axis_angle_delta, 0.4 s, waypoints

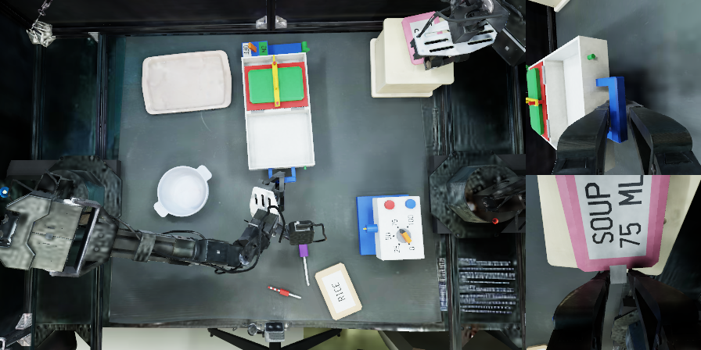R 273 -333 158, -1 -1 -100, 16 -99 1, 15. L 39 -17 81, 70 -43 -57, -64 -3 -77, 8. Camera -9 5 871, 7 2 -100, -1 -100 -2

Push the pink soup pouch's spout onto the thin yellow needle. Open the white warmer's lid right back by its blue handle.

right position: 0.0 0.0 0.0; gripper: 0.0
left position: 0.0 -0.2 -0.1; rotation: -0.67 0.62 0.41 0.3; gripper: 0.8
